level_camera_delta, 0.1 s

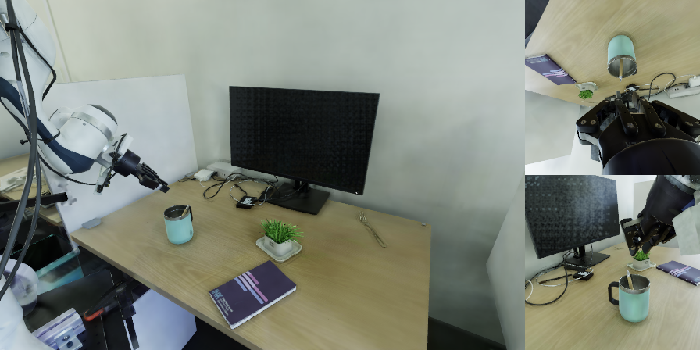R -336 387 788, 60 75 29, -41 -2 91, 30. Camera 600, -1 41 91, 100 2 0

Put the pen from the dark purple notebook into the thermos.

R498502498498500501499
